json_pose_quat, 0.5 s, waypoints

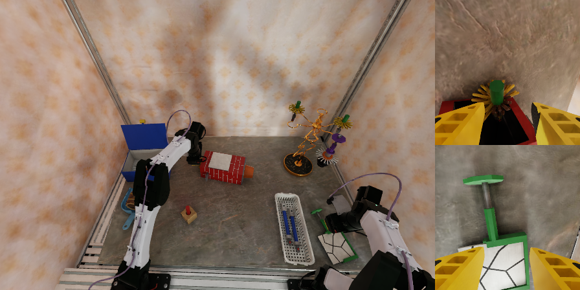R 210 -422 83, 28 -10 -95, 17 -97 15, 45. L 533 166 81, 38 1 -92, 92 -1 38, 46. Camera -86 24 823, 69 3 -72, 4 -100 -1
{"right": {"position": [0.210, -0.422, 0.083], "rotation": [0.062, 0.984, 0.094, 0.137], "gripper": 0.045}, "left": {"position": [0.533, 0.166, 0.081], "rotation": [0.132, 0.694, 0.693, 0.142], "gripper": 0.046}}

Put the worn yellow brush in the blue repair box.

{"right": {"position": [0.211, -0.422, 0.083], "rotation": [0.062, 0.984, 0.094, 0.138]}, "left": {"position": [0.534, 0.170, 0.050], "rotation": [0.100, 0.693, 0.701, 0.136], "gripper": 0.045}}
